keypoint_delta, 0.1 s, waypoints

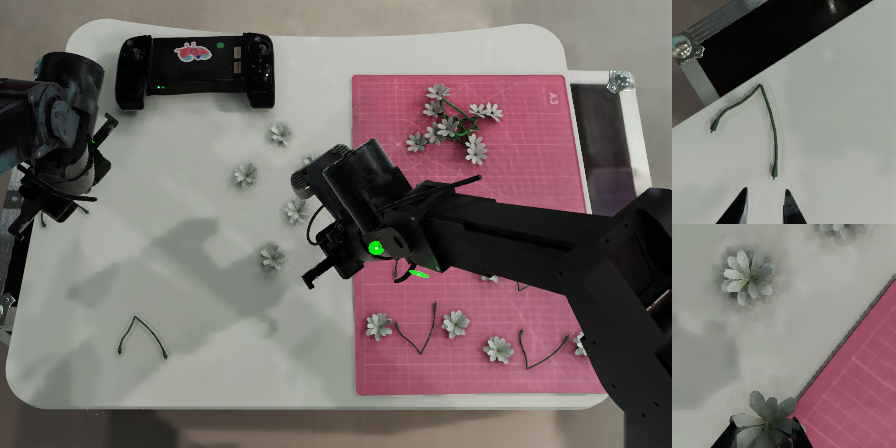R 25 800 351, -24 91 34, 79 -2 61, 24. L -312 788 405, -29 94 18, 54 0 84, 17. Camera 845, 1 91 42, 100 -1 0

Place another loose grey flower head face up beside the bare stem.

R543518495496493514492495506 L499500499504499506498499498
